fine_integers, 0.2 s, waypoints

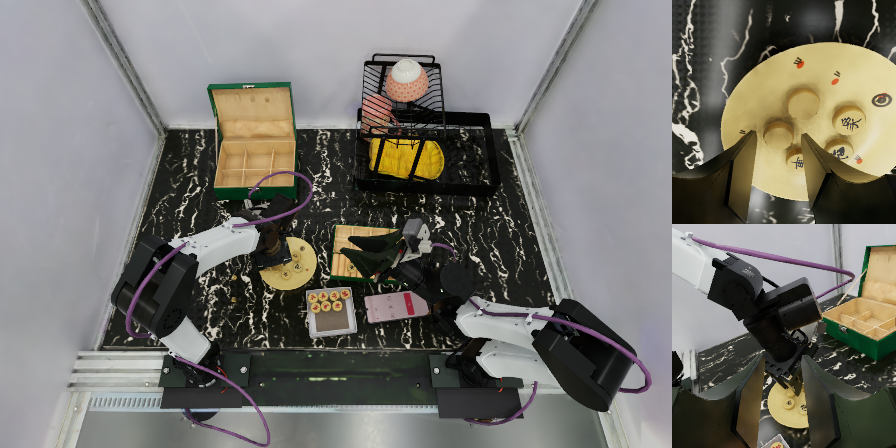R 201 -25 245, 47 82 32, 88 -43 -21, 31. L 263 167 25, 32 10 -94, 29 -96 0, 37. Camera -163 -6 950, 51 1 -86, 0 -100 -1
20098,-2522,24508,-12982,-5703,-15987,3139,26330,16661,2451,-30131,-4543,-5199,3697

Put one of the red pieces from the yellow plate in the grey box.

20099,-2532,24427,-12963,-5711,-15983,3122,26121,16728,5074,-30121,-4497,-5193,1588
